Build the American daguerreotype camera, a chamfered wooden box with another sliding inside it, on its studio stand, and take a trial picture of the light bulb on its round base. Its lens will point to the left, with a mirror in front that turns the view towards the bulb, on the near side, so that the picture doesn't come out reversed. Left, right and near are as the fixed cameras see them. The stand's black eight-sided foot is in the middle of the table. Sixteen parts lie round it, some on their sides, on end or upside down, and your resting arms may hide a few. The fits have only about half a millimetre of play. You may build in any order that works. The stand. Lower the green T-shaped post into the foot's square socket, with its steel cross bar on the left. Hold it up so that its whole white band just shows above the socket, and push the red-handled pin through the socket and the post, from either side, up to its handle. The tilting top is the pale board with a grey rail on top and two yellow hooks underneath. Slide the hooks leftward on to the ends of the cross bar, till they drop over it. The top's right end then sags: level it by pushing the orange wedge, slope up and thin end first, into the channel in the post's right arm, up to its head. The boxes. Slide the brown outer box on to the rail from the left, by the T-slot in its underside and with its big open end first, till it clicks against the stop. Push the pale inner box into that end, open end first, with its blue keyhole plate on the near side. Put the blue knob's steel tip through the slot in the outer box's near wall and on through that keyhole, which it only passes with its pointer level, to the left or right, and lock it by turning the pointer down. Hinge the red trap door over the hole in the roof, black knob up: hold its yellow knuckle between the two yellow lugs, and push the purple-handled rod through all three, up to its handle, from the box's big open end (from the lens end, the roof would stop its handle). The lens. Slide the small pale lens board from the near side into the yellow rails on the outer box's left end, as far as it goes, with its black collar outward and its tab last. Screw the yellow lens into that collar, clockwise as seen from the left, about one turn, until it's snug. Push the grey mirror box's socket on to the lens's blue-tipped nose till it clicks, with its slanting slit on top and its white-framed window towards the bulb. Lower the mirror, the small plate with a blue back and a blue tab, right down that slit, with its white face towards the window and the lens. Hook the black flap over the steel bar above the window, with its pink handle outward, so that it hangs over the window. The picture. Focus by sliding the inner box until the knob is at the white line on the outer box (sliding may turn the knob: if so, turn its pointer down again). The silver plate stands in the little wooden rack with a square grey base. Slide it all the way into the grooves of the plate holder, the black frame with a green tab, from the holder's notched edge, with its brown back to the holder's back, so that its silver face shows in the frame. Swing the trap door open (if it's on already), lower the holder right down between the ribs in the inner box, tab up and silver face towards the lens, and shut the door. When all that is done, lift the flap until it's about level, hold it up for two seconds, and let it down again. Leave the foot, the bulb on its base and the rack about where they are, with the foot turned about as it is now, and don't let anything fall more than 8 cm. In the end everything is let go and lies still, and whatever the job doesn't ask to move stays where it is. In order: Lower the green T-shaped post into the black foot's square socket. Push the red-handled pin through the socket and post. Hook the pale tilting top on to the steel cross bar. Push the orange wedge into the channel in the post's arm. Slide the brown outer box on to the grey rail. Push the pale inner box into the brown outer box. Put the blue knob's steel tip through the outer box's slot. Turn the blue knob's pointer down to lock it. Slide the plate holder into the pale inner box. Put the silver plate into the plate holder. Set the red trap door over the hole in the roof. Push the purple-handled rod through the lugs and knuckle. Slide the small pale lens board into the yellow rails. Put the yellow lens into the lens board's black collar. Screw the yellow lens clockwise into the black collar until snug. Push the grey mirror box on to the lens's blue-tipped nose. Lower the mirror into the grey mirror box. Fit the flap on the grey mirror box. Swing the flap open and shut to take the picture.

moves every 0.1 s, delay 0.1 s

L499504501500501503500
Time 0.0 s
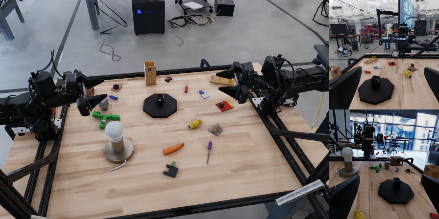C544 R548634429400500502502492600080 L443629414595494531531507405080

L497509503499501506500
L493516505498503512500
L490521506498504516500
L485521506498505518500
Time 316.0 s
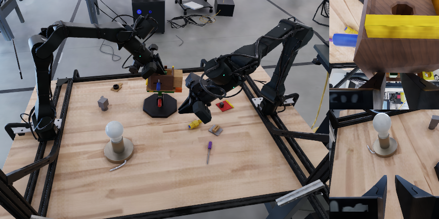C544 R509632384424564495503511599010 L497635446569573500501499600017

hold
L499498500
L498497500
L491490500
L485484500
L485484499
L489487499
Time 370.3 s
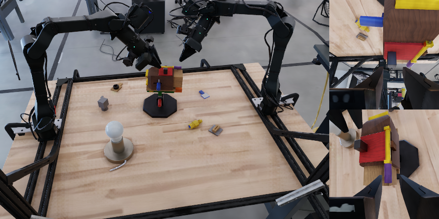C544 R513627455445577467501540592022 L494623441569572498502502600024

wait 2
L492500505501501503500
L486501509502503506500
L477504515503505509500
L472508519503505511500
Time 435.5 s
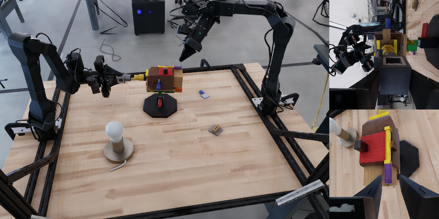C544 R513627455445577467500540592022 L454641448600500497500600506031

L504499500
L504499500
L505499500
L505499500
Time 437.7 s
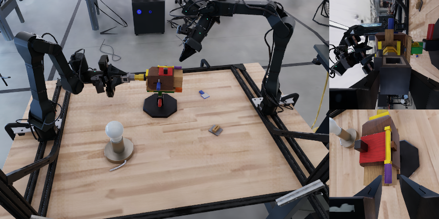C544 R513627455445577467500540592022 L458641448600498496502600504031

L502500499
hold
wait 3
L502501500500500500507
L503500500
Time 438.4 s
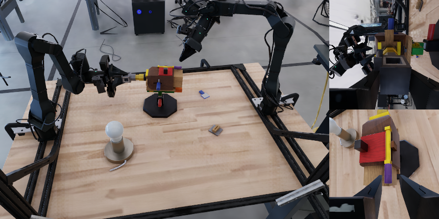C544 R513627455445577467500540592022 L459641448600498496502600504031

L504500500499500500500
L505500501498500500500
L505500500
L504500500498501500500
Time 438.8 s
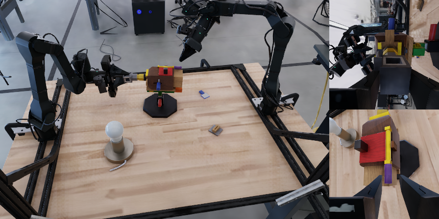C544 R513627455445577467500540592022 L461641448600498496502600503031

L504500501
L505500501
L504500500499500500500
L503499500
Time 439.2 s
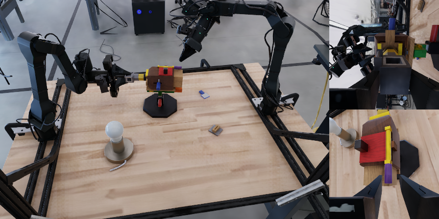C544 R513627455445577467500540592022 L462641448600498495502600502031

hold
hold
hold
hold
R501499501502498500500 L501500500500500500525
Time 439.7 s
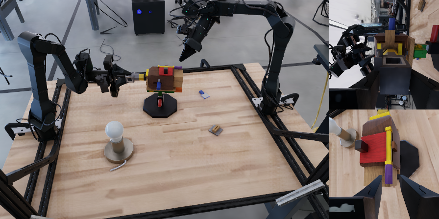C544 R513627455445577467500540592022 L463641448600498495502600502031

R503498501505496500500 L501500500500500500525
R506499502509491501500 L500501500500500500517
R509501503512487501500 L498501500
R510502503514485501500 L493501500
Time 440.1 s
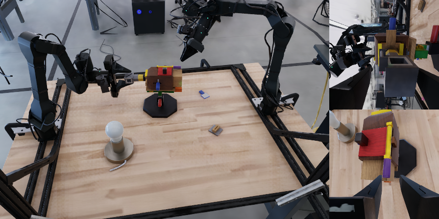C544 R516627456448579468489531595022 L463641448600498495502600502055

R510503504515484500500 L489501500
R508505504512487500532 L486500501
R506504503509489500532 L485501500
R505505502507490500521 L485501500
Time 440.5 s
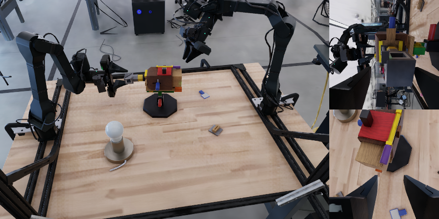C544 R519628457453584472471515595050 L458641448600498496502600501055

R504503502506493500500 L490501499
R506505502508490500500 L491501500
R508507502510487499500 L491501500
R510509503512484499500 L494501500
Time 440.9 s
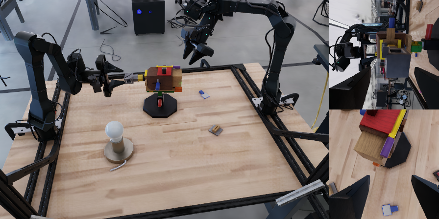C544 R522630458457587475457505590053 L454641449600498496503600502055

R510510504512483499500 L498501499
R510511503511483499500
R509511503511482499500
R510511504511483498500
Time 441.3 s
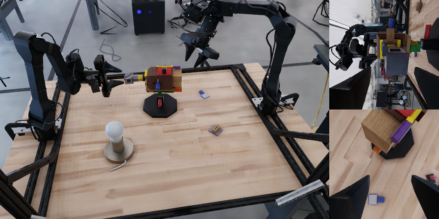C544 R526634459464591479437493577053 L453641448600498495503600502055

R510511504511483498500
R506508502506489499500
R505508502506489499500
R507510503507487498500
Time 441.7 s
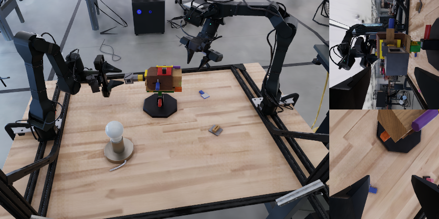C544 R528638460469593482424487564053 L453641448600498495502600502055

R506508501506489498500
R506508502506488499500
R507511503506487498500
R506510502505489498500
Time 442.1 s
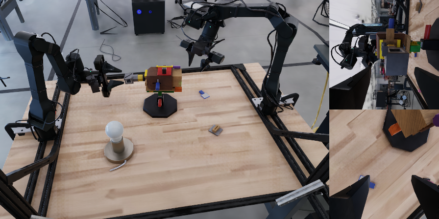C544 R531641461473595484415484550053 L453641448600498495502600501055

R506509502505489498500
R507511502506487498500
R506509502505488498500
R505510502505488498500
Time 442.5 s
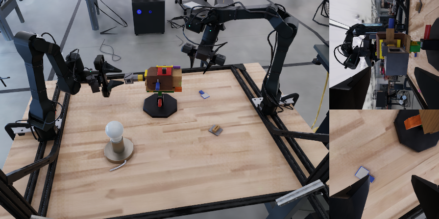C544 R534645462478597488406483529053 L453641448600498495502600501055

R506512503505487498500
R506511502505488498500
R506510502505488498500
R507512503505487497500
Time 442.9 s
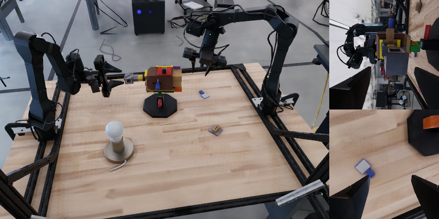C544 R536649462482598490403484515053 L453641448600498495502600501055

R506512502504488497500
R506512502504488497500
R506514503504488497500
R506512502503488497500
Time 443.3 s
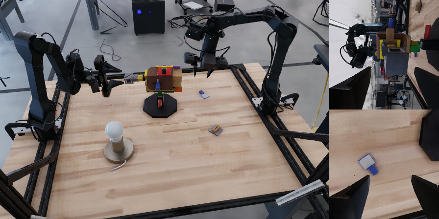C544 R539654464488599493401487495053 L453641448600498495502600501055

R506512502503487497500
R506513502503487497500
R506514502504487497500
R503508502502492499500
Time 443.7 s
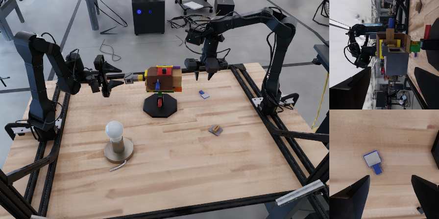C544 R541658464492600495403491477053 L453641448600498495502600501055

R503508501501494499500
R503509502502493498500
R505511501502491497500
R504509501502491498500
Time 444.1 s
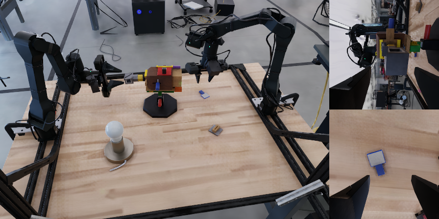C544 R543662465495600497406494467053 L453641448600498495502600501055

R503507502502494498500
R502506502501495499500
R503507501501495499500
R503507501501495498500
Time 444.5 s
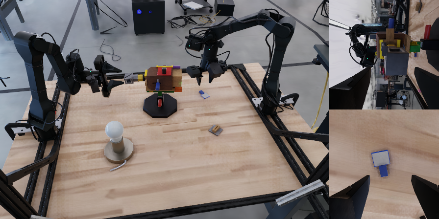C544 R544664465496600498408496460053 L453641448600498495502600501055

R502507501501495498500
R501505501501496499500
R502505500501496499500
R502505500500496499500
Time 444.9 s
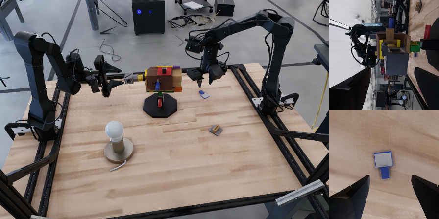C544 R544666465498600499411498454053 L453641448600498495502600501055

R502505501500497499500
R502505501501497499500
R501504501
R502504501500497499500
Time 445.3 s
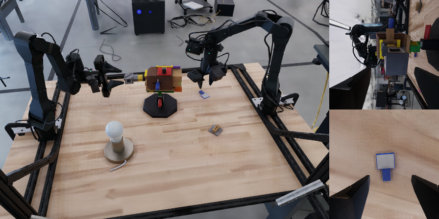C544 R545668466499600500413499450053 L453641448600498495502600501055

R502505500500497499500
R502505500501496499500
R501505501501497499500
R501505501500497499500
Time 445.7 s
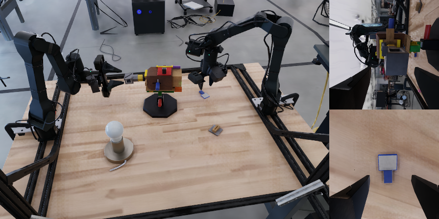C544 R546669465500600500415500447053 L453641448600498495502600501055

R501503500
hold
hold
hold
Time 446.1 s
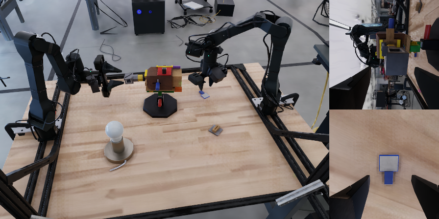C544 R546670466501600500417501445053 L453641448600498495502600501055

R500505500
R500509500
R500508500
R499507500
R500508500
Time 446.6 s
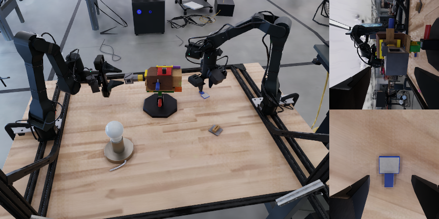C544 R546673466501600500417501445053 L453641448600498495502600501055

R501509500
R500507500
R500507500
R500506501
